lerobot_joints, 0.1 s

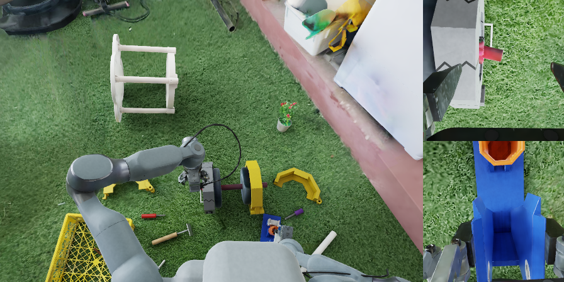R joints -65 33 -29 126 101 -11 69, 176 -203 147, 14 -2 -99, -17 -99 0, 48. L joints -31 -53 93 -96 9 -20 61, 421 157 270, -7 2 -100, -16 99 3, 85. Camera 63 58 1472, 43 2 -90, 3 -100 -1
{"right_j1.pos": -65.2, "right_j2.pos": 32.5, "right_j3.pos": -29.1, "right_j4.pos": 125.6, "right_j5.pos": 100.6, "right_j6.pos": -11.5, "right_j7.pos": 68.9, "right_grip.pos": 47, "left_j1.pos": -31.5, "left_j2.pos": -53.5, "left_j3.pos": 92.5, "left_j4.pos": -95.9, "left_j5.pos": 9.0, "left_j6.pos": -20.0, "left_j7.pos": 60.9, "left_grip.pos": 84}

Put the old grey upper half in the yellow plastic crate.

{"right_j1.pos": -65.2, "right_j2.pos": 32.5, "right_j3.pos": -29.1, "right_j4.pos": 125.6, "right_j5.pos": 100.6, "right_j6.pos": -11.5, "right_j7.pos": 68.9, "right_grip.pos": 5, "left_j1.pos": -30.9, "left_j2.pos": -56.2, "left_j3.pos": 91.2, "left_j4.pos": -95.7, "left_j5.pos": 10.6, "left_j6.pos": -18.7, "left_j7.pos": 59.9, "left_grip.pos": 84}
